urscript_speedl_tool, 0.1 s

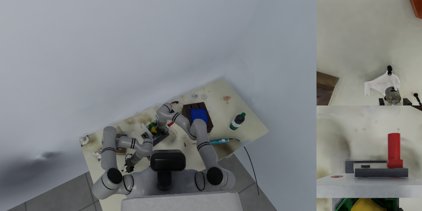R 29 1184 530, -8 100 -1, 62 4 -78, 15. L -185 1223 303, -45 88 -14, 31 0 -95, 39. Camera 1287, 1 84 54, 100 -2 0

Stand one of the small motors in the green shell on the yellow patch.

speedl(in_tool([-0.015, -0.008, -0.155, 0.00, 0.00, 0.00]), a=5) # right
rq_move(195) # right
speedl(in_tool([0.015, -0.001, 0.035, 0.00, 0.00, 0.00]), a=5) # left
rq_move(100) # left
